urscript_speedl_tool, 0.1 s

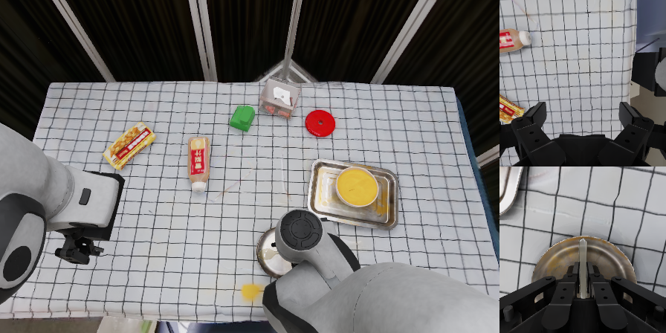R 123 825 95, 10 99 1, 13 0 -99, 8. L -261 557 109, 0 100 -2, -8 -2 -100, 85. Camera 857, 1 93 37, 100 -1 0

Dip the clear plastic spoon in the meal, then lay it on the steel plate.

speedl(in_tool([0.000, 0.000, 0.000, 0.00, 0.00, 0.00]), a=5) # right
rq_move(254) # right
speedl(in_tool([0.000, 0.000, 0.000, 0.00, 0.00, 0.00]), a=5) # left
rq_move(0) # left
